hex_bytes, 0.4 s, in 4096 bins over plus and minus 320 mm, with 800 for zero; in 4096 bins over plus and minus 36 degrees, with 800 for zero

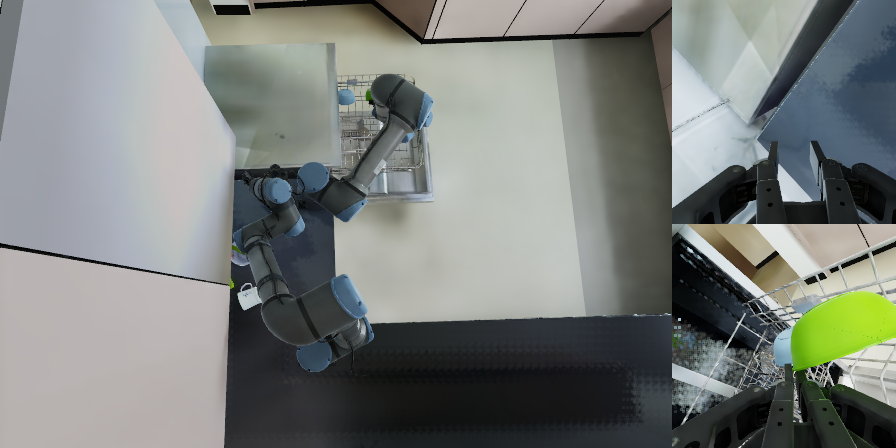R 176 1797 974, -78 39 48, 60 68 42, 5. L -319 1407 421, -47 83 29, 51 53 -68, 32. Camera 2418, 0 98 20, 100 0 0

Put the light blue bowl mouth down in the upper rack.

7FF7FF802800800800FFF7C181E80A7CA7F66F8A31
